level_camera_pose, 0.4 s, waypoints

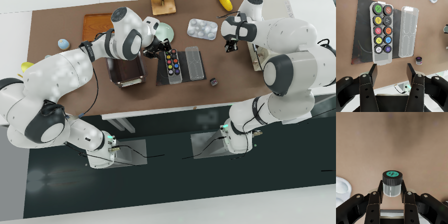R 341 1012 690, -5 100 0, 15 1 -99, 33. L -30 874 558, 45 89 8, 88 -45 16, 57. Camera 1086, -1 96 28, 100 1 0
R585753423495600500515501401033 L493718389545589508588455516057

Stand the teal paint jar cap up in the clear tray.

R578748420488599498543503410000 L487705390566574513573432513057
